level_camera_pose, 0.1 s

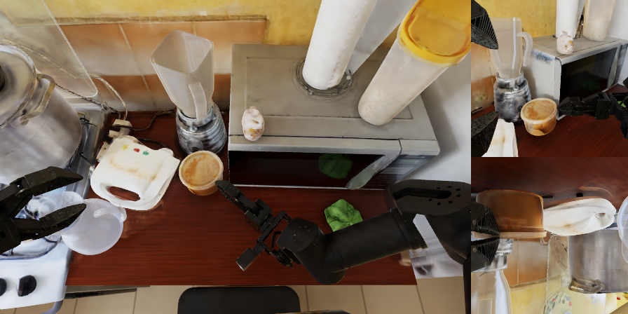R -45 699 256, -74 8 66, -6 -100 6, 4. L -278 472 163, 66 46 59, -29 88 -37, 80. Camera 816, 0 90 44, 100 0 0
R489675314426508566494400506004 L430618291566546559471588463080

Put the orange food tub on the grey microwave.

R489674314426507566495400505000
